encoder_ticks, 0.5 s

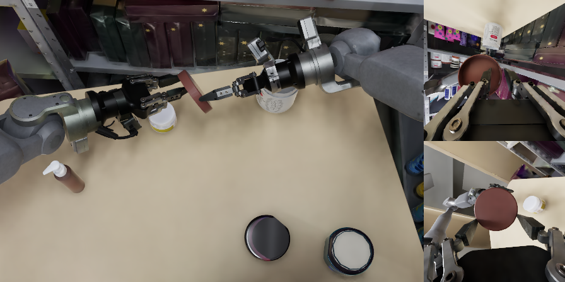R joints 31 74 -102 61 126 -27 -68, 471 150 186, -36 92 -19, 49 1 -87, 87. L joints 144 16 -77 -100 94 19 -31, 506 191 174, 54 -81 -23, 79 58 -19, 29. Camera 97 78 928, 36 5 -93, 14 -99 0
2402,2889,886,2736,3480,1741,1277,87,3681,2225,1170,906,3119,2260,1696,29

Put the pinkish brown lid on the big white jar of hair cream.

2410,2892,869,2681,3421,1735,1209,70,3657,2162,1176,898,3045,2174,1629,30
